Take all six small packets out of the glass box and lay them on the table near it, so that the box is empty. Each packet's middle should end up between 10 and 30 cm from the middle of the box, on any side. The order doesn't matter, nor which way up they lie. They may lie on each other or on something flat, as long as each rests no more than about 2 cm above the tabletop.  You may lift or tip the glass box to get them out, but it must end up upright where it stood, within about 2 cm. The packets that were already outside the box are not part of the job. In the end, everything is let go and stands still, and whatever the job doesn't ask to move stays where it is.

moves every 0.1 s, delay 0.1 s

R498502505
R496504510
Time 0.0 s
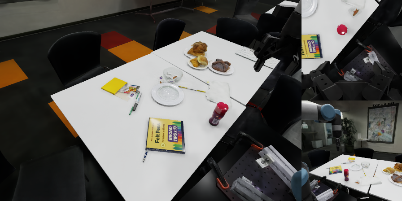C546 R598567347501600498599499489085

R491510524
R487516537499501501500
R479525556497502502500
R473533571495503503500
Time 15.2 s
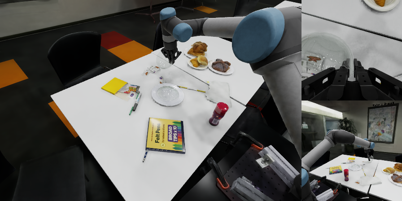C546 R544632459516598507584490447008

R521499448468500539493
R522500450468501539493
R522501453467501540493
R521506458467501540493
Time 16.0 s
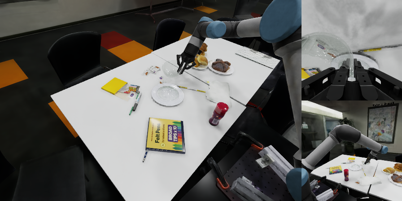C546 R553636438457579456583515446008

R505529490488501514493
R502522495493501508493
R501516497496501504493
R500511498
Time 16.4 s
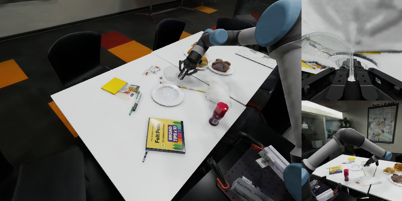C546 R555643436448569449580519444007

R500507499
R500504499
R500502499
hold
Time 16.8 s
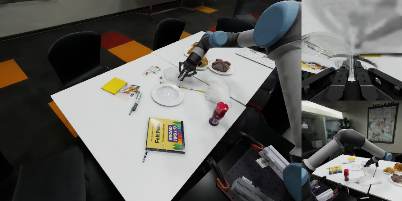C546 R555644436448568449580519443007

hold
hold
R500501499500500500527
R500501499500500500527
R500500499500500500527
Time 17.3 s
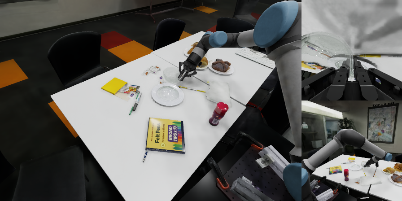C546 R555644436447568449580519443007

R500500499500500500527
R501496499500500500516
R501491499
R502479498501500499500
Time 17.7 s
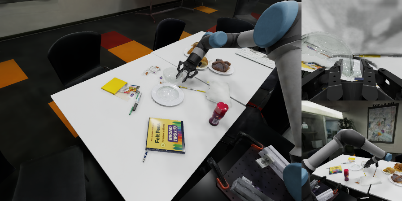C546 R555644435447568449580519443034

R503467498
R503456498511501494500
R503448498519501490500
R501446499528503485500
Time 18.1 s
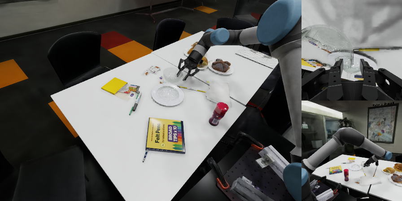C546 R555637435449571451580519444034

R498445500535503481500
R495447501536504481500
R493448501535504482500
R492454501527503487500
